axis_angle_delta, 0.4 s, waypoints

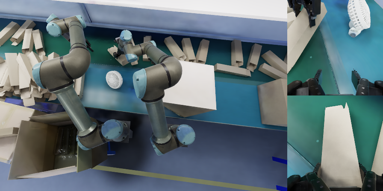R 639 282 80, 19 31 -93, 59 -79 -15, 69. L 604 526 138, -20 -54 -82, -94 34 1, 60. Camera -40 34 972, 34 2 -94, 7 -100 1

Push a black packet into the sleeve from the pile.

right position: 6.6 3.0 -0.9; rotation: 0.00 -0.01 -1.00 22.0; gripper: 6.9
left position: 0.0 0.1 0.2; rotation: 0.26 -0.96 0.12 0.2; gripper: 5.9
